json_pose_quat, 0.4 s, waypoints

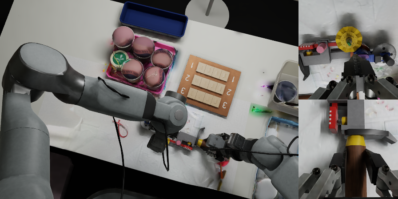R 323 -110 18, 6 49 -87, 99 -11 0, 28. L 313 43 95, 0 0 -100, 14 99 0, 0. Camera 142 42 1317, 22 6 -97, 26 -97 0
{"right": {"position": [0.323, -0.110, 0.018], "rotation": [0.170, -0.721, -0.643, -0.193], "gripper": 0.028}, "left": {"position": [0.313, 0.043, 0.095], "rotation": [0.001, 0.070, 0.998, 0.002], "gripper": 0.000}}

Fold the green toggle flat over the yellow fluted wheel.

{"right": {"rotation": [0.170, -0.722, -0.643, -0.193], "gripper": 0.000}, "left": {"position": [0.313, 0.043, 0.083], "rotation": [0.005, 0.066, 0.998, 0.002]}}
